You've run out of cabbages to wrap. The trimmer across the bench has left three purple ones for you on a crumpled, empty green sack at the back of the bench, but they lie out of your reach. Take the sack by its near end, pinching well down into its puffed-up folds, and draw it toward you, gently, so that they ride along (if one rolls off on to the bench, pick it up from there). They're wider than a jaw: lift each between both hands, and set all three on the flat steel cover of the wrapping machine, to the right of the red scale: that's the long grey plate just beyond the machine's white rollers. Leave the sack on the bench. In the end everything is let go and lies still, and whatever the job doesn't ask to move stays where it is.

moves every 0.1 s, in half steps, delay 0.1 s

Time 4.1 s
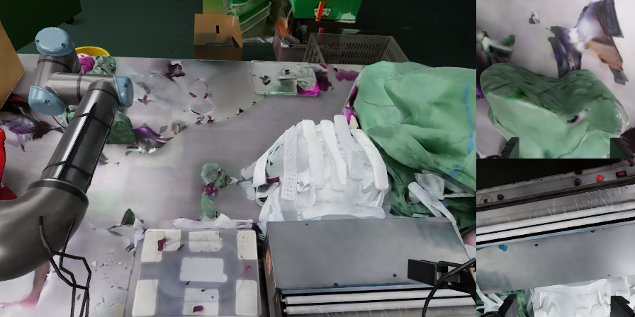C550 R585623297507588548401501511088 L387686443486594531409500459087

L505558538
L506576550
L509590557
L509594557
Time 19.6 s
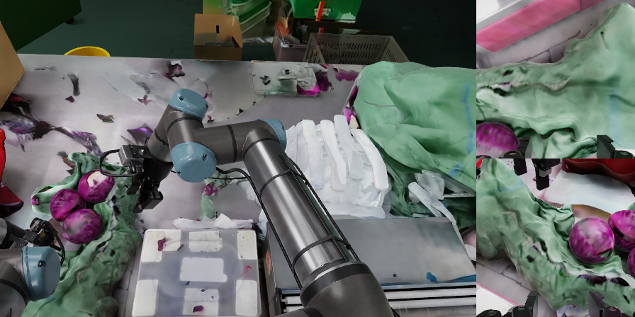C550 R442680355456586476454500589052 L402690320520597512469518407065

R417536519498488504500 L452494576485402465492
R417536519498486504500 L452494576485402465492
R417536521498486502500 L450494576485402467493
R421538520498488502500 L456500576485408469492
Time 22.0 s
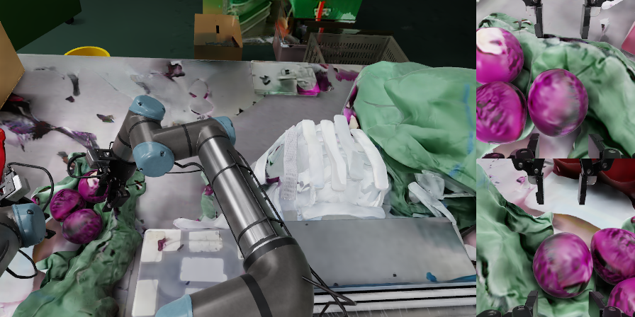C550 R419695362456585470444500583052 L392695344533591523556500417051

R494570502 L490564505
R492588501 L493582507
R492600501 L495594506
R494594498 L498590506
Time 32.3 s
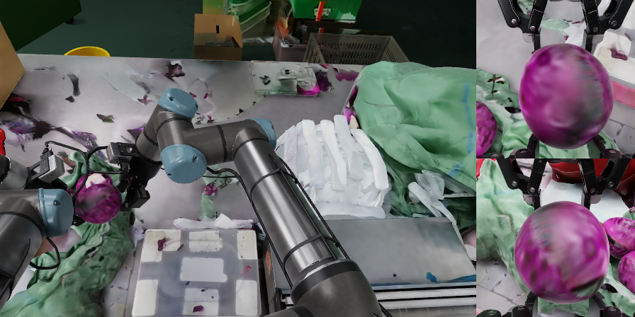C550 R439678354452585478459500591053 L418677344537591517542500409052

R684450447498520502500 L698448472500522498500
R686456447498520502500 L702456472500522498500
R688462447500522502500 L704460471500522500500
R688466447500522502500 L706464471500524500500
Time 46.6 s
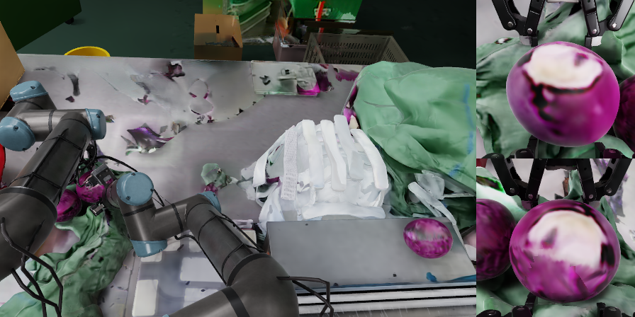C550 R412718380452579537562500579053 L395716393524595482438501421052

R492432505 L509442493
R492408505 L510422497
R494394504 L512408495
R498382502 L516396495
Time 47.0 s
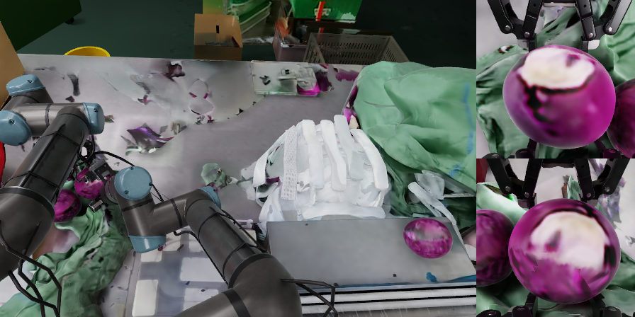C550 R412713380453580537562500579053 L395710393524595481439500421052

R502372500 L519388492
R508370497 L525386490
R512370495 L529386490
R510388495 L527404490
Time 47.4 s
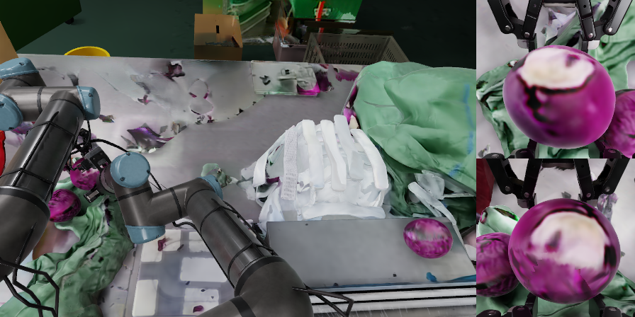C550 R413700380453580537562500579053 L396697392524595481439500421052

R510406497 L525420490
R504432500 L521446492
R500452500 L517466493
R498466502 L516480495
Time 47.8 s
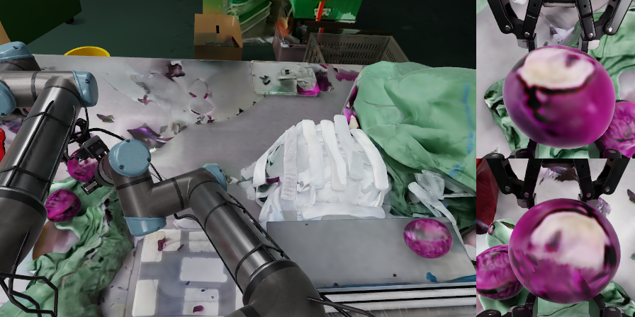C550 R414690379453580537562500579053 L397687392524595481439500421052

R496474502 L514490495
R496480502 L514494495
R496482502 L514496495
R496482502 L514496495
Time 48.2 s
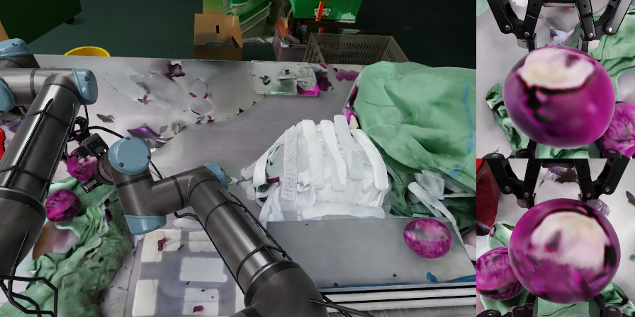C550 R415689379453580537562500579053 L398686391524595481439500421052

R496482502 L514496495
R496482502 L514498495
R496484502 L512498495
R494484502 L512498495
R494484502 L512498495
R494484502 L512498495
R494484502 L512498495
R494484502 L512498495
R494484502 L512498495
R504480498 L521494490
R513476493 L531490485
R542464477502502504500 L562478471498502498500
R567454462 L587468457500504498500
R602440444502504504500 L621454438500506498500
R627430430502506502500 L648442424500508498500
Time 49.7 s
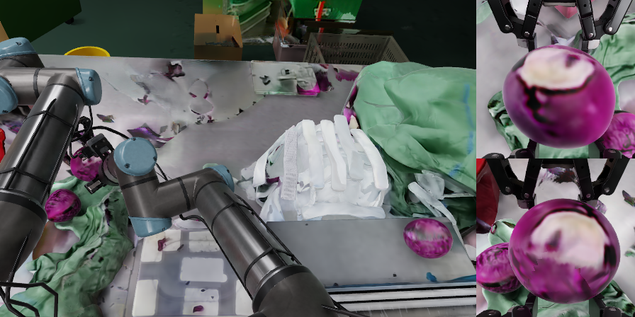C550 R418687378453580537562500578053 L401684390524595481438500421052

R646424418502506502500 L669436412498508498500
R659422411502508502500 L683434405498510498500
R667428406502508502500 L691440400498510498500
R671434404502508502500 L694446396498510498500
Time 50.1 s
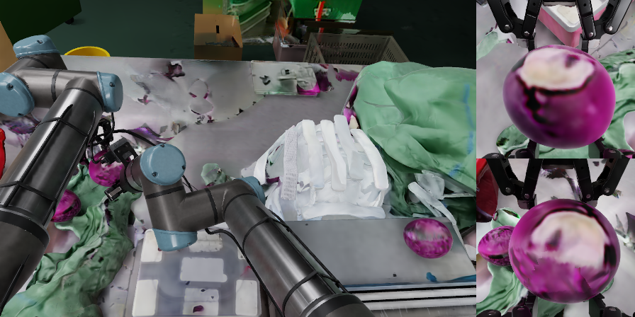C550 R437679368454580539565500576053 L420676381523595480435500424052

R673444402502508502500 L696454394498510498500
R674450400502508502500 L698462394500508498500
R674458400502508502500 L700468391500508498500
R676462399502508502500 L702470391500508498500
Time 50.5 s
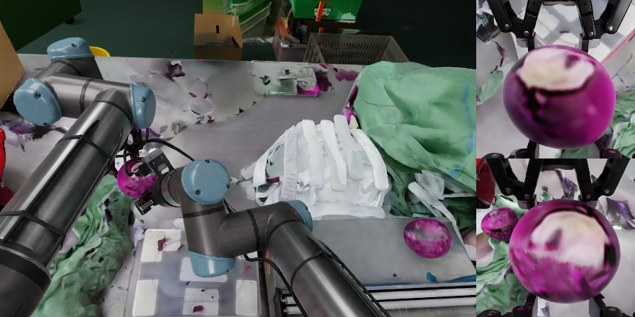C550 R458672356455580541568500574053 L442670370522595479433500426052

R676464397502508502500 L702472389500508498500
R676466397502508502500 L702474389498510498500
R676466397502508502500 L702474389498510498500
R676468399502508502500 L702476389498510498500
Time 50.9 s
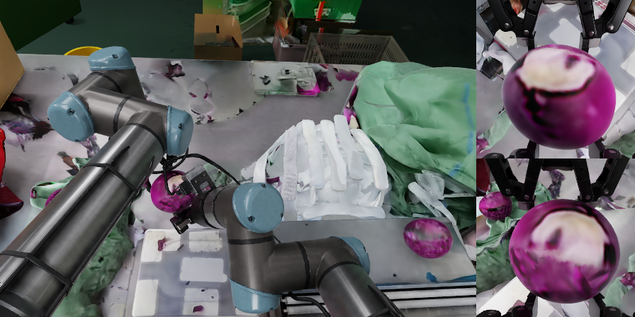C550 R481669344457580543570500571053 L465667358521595479430500429052

R679472409502508502500 L705478399498510498500
R682474419502508502500 L707482409498510498500
R685480437502508502500 L711486427498510498500
R691486450502508502500 L716490440498508498500
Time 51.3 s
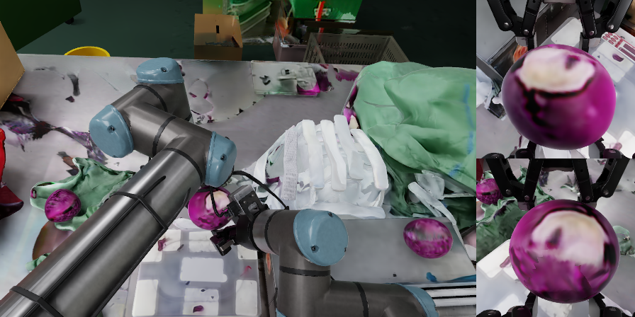C550 R503666333459580544573500568053 L488664348520595478427500431052

R694490466502508502500 L719494454498508498500
R699494476502508502500 L724498466498508498500
R699496484502508502500 L724500472498510498500
R702496488502508502500 L727502476498510498500
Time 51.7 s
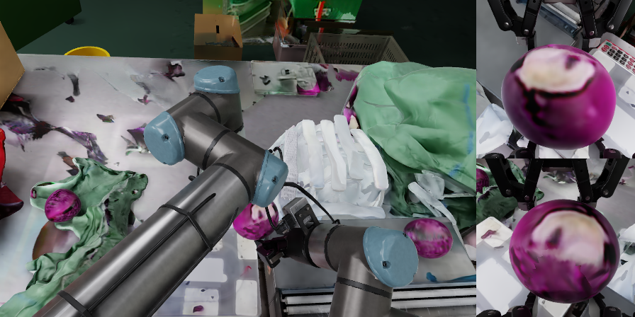C550 R527665329460580546576500565053 L512663344520595477425500434052

R702498490502508502500 L727502478498510498500
R702498490502508502500 L727502478498510498500
R702496492502508502500 L727502480500510498500
R702496492502508502500 L727502480500510498500
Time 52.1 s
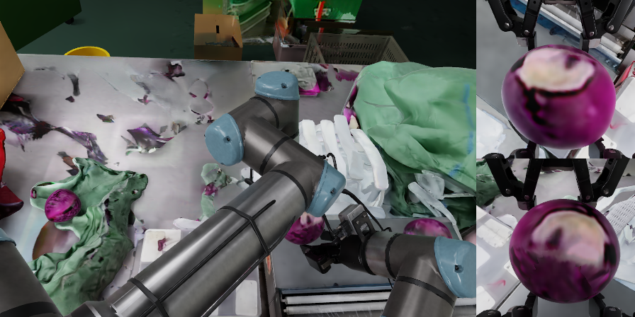C550 R552665327462580547578500562053 L538664343519595476423499437052

R694504492502506502500 L717510480500510498500
R684510493502506502500 L707516481498508498500
R660526495 L681532483498506498500
R638540497 L657546485498506498500
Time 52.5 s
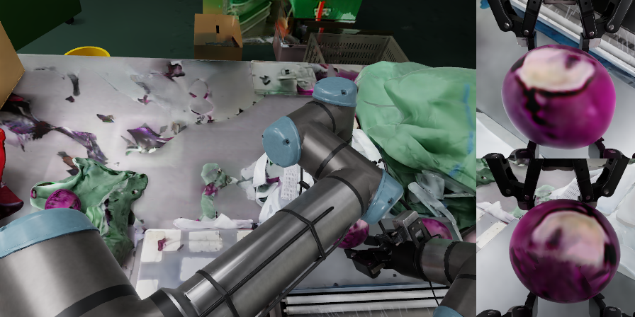C550 R577666326464580548580500560053 L563665342518595476420500440052

R602552500 L621556488
R574560502 L592564491
R546554502 L563558491
R526548502 L542550493
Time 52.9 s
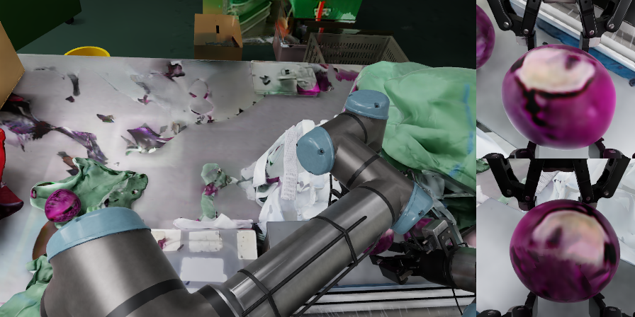C550 R591672325464580549581500559053 L578671342517595475419499441052

R512536501 L527538492
R502526502 L519528492
R498516502 L513518491
R494510502 L511510491
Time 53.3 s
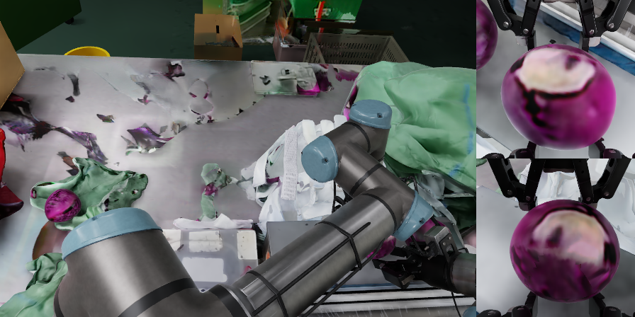C550 R594677325464580549581500559053 L581676342518595475419500441052

R494504502 L509506491
R494502502 L509502491
R494500502 L509502491
R494500500 L509500491
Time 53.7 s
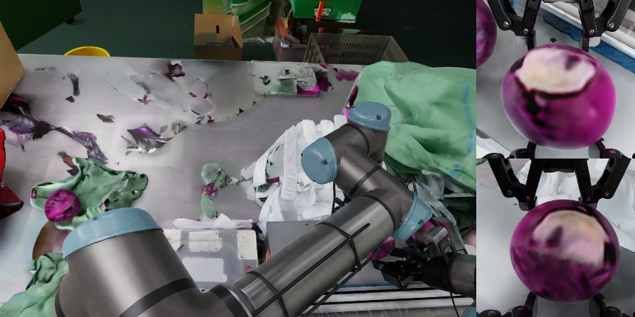C550 R594678325464579549581500559053 L581677342518595475419500441052

R494500500 L509500491
R494498500 L509500491
R492498503 L509500491
R492498503 L509500491
R492498503 L509500491
R492498503 L509500491
R492498503 L509500491
R494500500 L507500493
R494500500 L507502493
R496502498 L506504496
R498506494 L504506500
R503504488 L498506506
R507504483 L493506513
R512488477 L486490521
R518472472 L480474526
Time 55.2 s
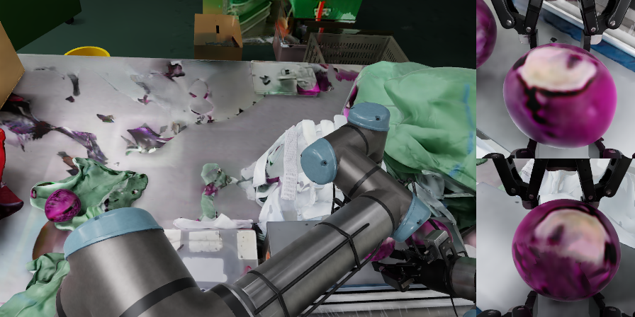C550 R595679324464579549581500559052 L581678342518595475419500441051

R518436472 L482436526
R518404476 L484406521
R507378483 L479380518
R497362488 L475364512500498500500
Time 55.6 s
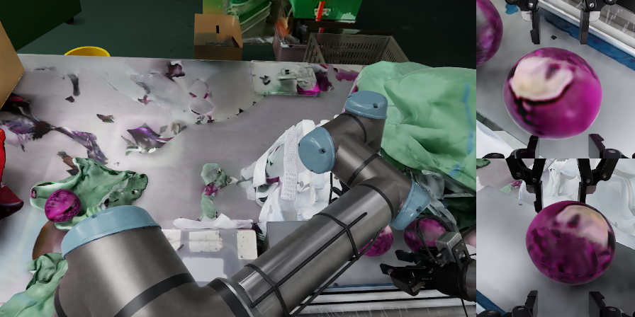C550 R597673321463579549580500559052 L579672345518595475419500441051

R460378497500492500500 L441380509500490500500
R428398504500486500500 L406400506500484500500
R381434514500478500500 L358432504500476500500
R347462522500472500500 L320460503500472500500
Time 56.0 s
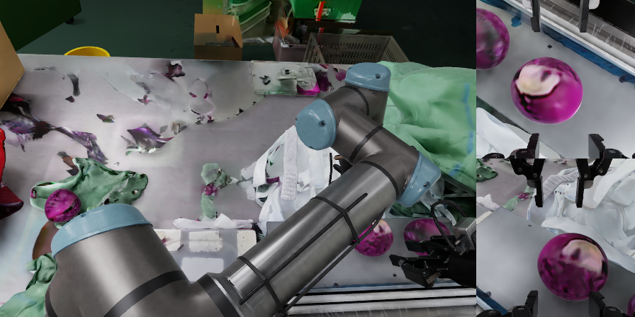C550 R593658321462579548579500561052 L573658347519595475421500439051

R322484527500468500500 L293484501500468500500
R306496530500464500500 L277496500500464498500
R298504530502464500500 L269504499500464498500
R292508531500462500500 L265506497500462498500
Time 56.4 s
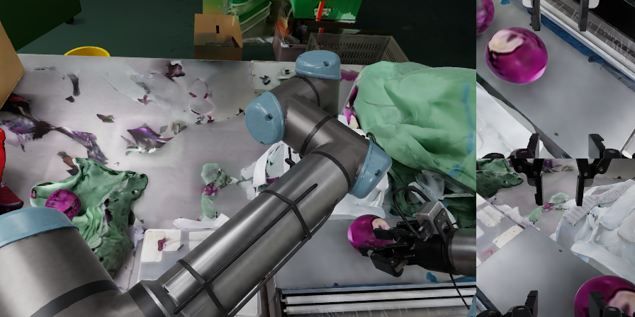C550 R573655324456579543571500571052 L549654348522595478429499429051

R288508533500462500500 L263508495500462500500
R286508533500462500500 L263508493500462500500
R284510534500462500500 L263510493500460500500
R284510536500462500500 L261510493502460500500
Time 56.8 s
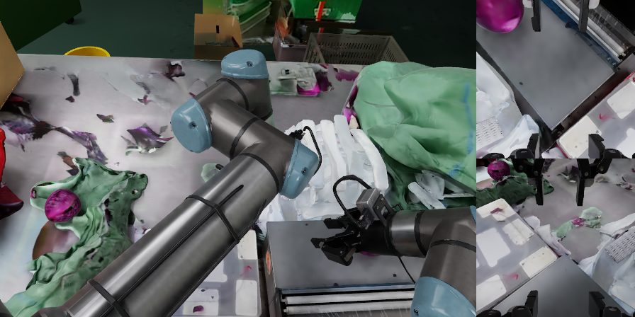C550 R548656328450579536558500581052 L521655348525595481441499419051

R283514540500460500500 L263516497502460500500
R281520544500460500500 L263520501502460500500
R282532554500460500500 L266532509500460500500
R282540562500460500500 L268540515500460500500
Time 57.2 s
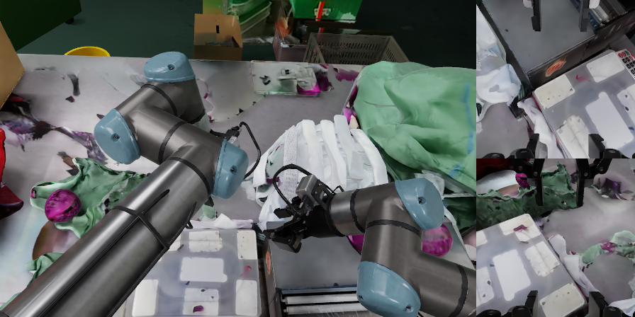C550 R522658333445579527544500590052 L492657348528595486456500410051

R283550568500458500500 L271550521500460500500
R281556572500458502500 L271556525500458500500
R279560574500458502500 L273558526500458500500
R279562576500458500500 L273560526500458500500
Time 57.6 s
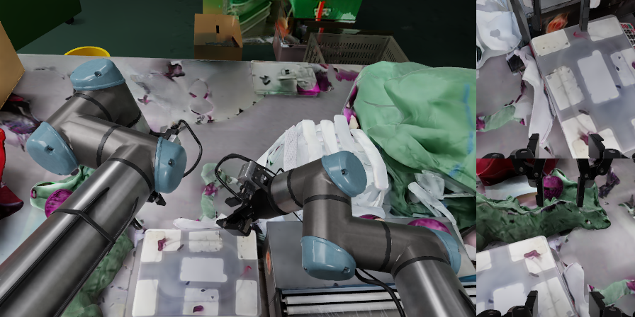C550 R497663341441579517528500596052 L465663351530595491471500404051

R279562576500458500500 L275560526500458500500
R279564576500458500500 L278564528500458500500
R279564576500460500500 L282564528500460500500
R281564576500460500500 L284564528500460500500
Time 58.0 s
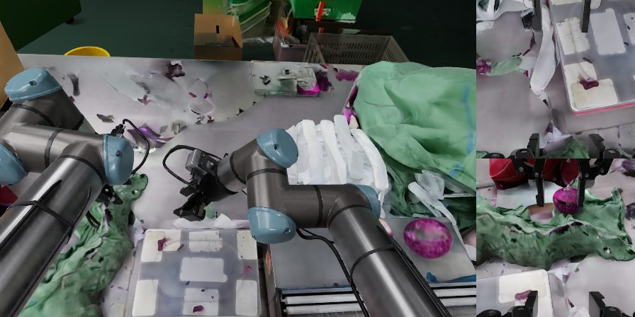C550 R470670351439579506511500599052 L437669355531595496489500401051

R281564574500460500500 L286564527500460500500
R281564574500460500500 L288562527500460500500
R281564572500460500500 L290560531502460500500
R281564572500460500500 L290560531502460500500
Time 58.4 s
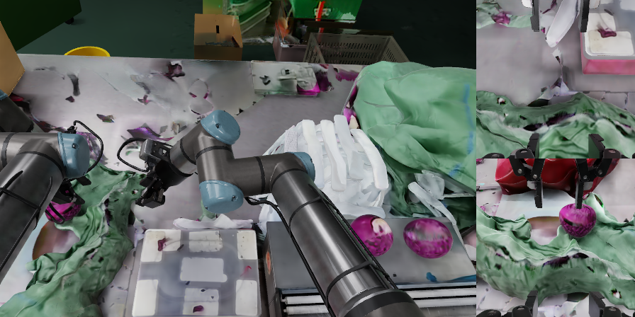C550 R444678361439579496494500600052 L412677358531595501506499400051

R289566567500462502500 L300562532502464500500
R299568565500466502500 L310566531500466500500
R328572554500474502500 L336568531500474500500
R353574546500482500500 L360570531500482500500
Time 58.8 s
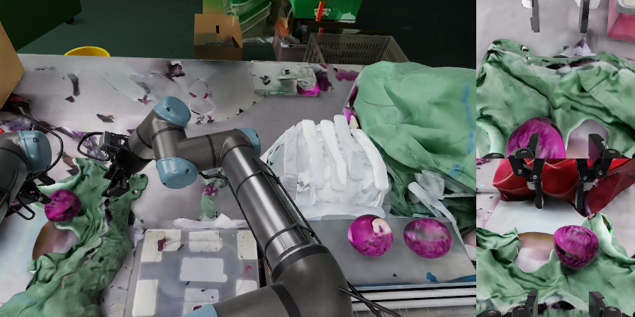C550 R419686370440579487479500598052 L387685362530595506521500402051

R392564533500488500500 L396560527500488500500
R422552524500494500500 L426550522500494500500
R453536514 L453534514
R473522508 L473520510
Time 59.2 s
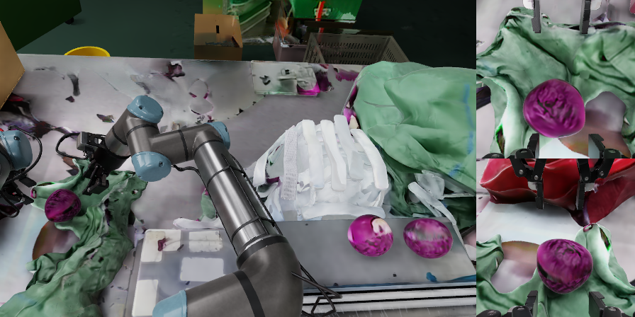C550 R404693375441579483473500596052 L374692365530595508527499404051

R486512503 L486510505
R492506501 L492504503
R496504500 L496502502
hold
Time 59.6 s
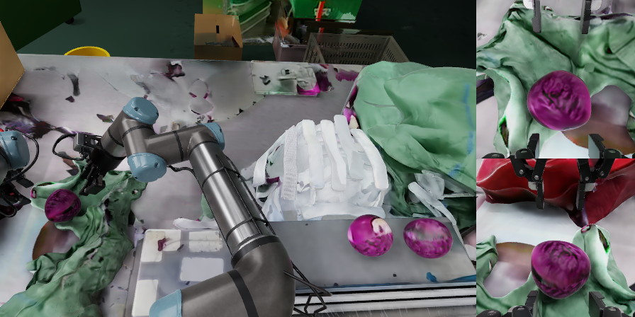C550 R402695375441579483473500596052 L371694366530595508527499404051

hold
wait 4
R498508500500498500500 L500510498500498500500
R496518500498496502500 L500518498500496502500
R490544501498492504500 L500544494500494504500
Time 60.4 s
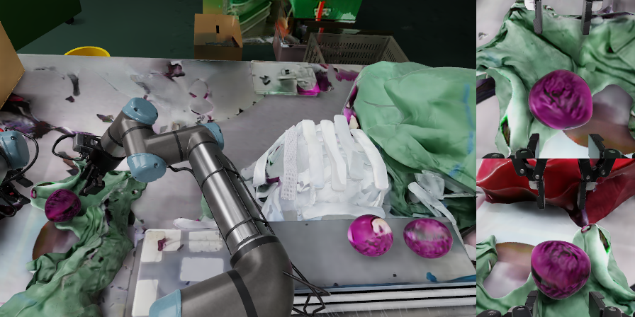C550 R402696375441579483472500596052 L371694366530595508527500404051

R484566499498490506500 L499570492498490506500
R482584499498490506500 L501588492498490506500
R482596499498492506500 L504600494496492504500
R484592499498494504500 L506596496498494502500
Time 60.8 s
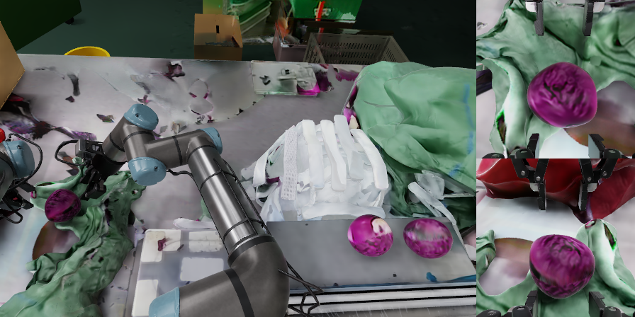C550 R400703375440578480469500595052 L370701366527596509531501405051

R486586497 L508588497
R488572497 L510574499
R490560497 L510562499
R486546495 L514548501
